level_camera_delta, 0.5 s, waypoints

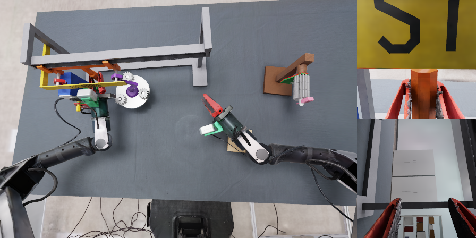R 57 537 146, -67 0 75, 1 -100 1, 45. L -324 532 234, -7 -18 98, 100 5 8, 23. Camera 717, -7 99 15, 100 7 0

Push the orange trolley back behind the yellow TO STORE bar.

R500500500500500500501 L493502500499499500527
